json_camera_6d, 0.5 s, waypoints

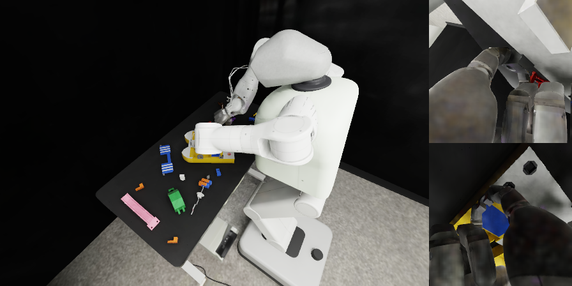R 43 -90 1269, 1 46 89, 100 2 -2, 22, tips -44 -81 196, -43 -112 197, -24 -79 96, -4 -83 91, 16 -88 80. L 139 4 1200, 50 60 63, 4 -74 67, 20, tips -42 80 195, -43 109 195, -25 76 100, -5 79 94, 14 83 85. Camera 935, 0 -67 -74
{"right": {"position": [0.043, -0.090, 1.269], "rotation": [0.030, -0.888, 0.459, 1.000, 0.023, -0.020], "gripper": 0.022, "thumb": [-0.044, -0.081, 0.196], "index": [-0.043, -0.112, 0.197], "middle": [-0.024, -0.079, 0.096], "ring": [-0.004, -0.083, 0.091], "little": [0.016, -0.088, 0.080]}, "left": {"position": [0.139, 0.004, 1.200], "rotation": [-0.864, 0.312, 0.394, 0.040, -0.739, 0.672], "gripper": 0.020, "thumb": [-0.042, 0.080, 0.195], "index": [-0.043, 0.109, 0.195], "middle": [-0.025, 0.076, 0.100], "ring": [-0.005, 0.079, 0.094], "little": [0.014, 0.083, 0.085]}}

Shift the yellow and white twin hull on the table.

{"right": {"position": [0.044, -0.091, 1.270], "rotation": [0.035, -0.887, 0.460, 0.999, 0.027, -0.024], "gripper": 0.037, "thumb": [-0.047, -0.075, 0.198], "index": [-0.045, -0.116, 0.198], "middle": [-0.024, -0.079, 0.096], "ring": [-0.004, -0.083, 0.091], "little": [0.016, -0.088, 0.080]}, "left": {"position": [0.138, 0.004, 1.200], "rotation": [-0.865, 0.309, 0.396, 0.044, -0.740, 0.672], "gripper": 0.035, "thumb": [-0.045, 0.074, 0.197], "index": [-0.044, 0.113, 0.197], "middle": [-0.025, 0.076, 0.100], "ring": [-0.005, 0.079, 0.094], "little": [0.014, 0.083, 0.085]}}
